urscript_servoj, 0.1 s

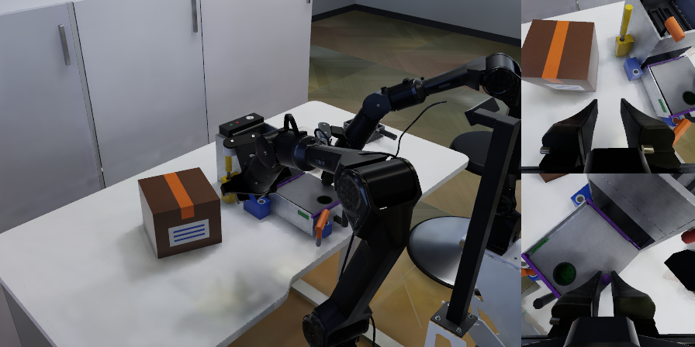R joints 27 94 -62 16 35 -28, 332 -74 79, 33 32 -89, 70 -71 1, 14. L joints -14 74 -53 -8 37 6, 327 189 151, 56 -17 -81, -29 -96 0, 34. Camera -366 801 762, 63 -58 -52, -68 -73 0
servoj([0.4746, 1.6439, -1.0740, 0.2768, 0.6174, -0.4890]) # right
rq_move(220) # right
servoj([-0.2375, 1.2849, -0.9259, -0.1405, 0.6454, 0.1085]) # left
rq_move(168) # left

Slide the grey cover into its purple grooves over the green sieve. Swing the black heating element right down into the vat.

servoj([0.4972, 1.6577, -1.0834, 0.2719, 0.5986, -0.4666]) # right
rq_move(255) # right
rq_move(166) # left
